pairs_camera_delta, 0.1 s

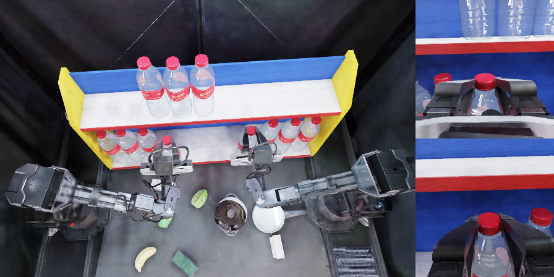R 136 -25 833, -6 -91 41, 100 -6 2, 20. L -128 5 827, -7 -90 42, 100 -6 4, 22. Camera 1038, -1 -41 -91

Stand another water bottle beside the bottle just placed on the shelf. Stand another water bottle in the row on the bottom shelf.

R: position x=+7 y=-14 z=-2 rotation rx=+1.9 ry=-0.5 rz=+0.2 grip=-20 | L: position x=-13 y=-23 z=-7 rotation rx=+1.6 ry=+2.2 rz=-1.0 grip=-22
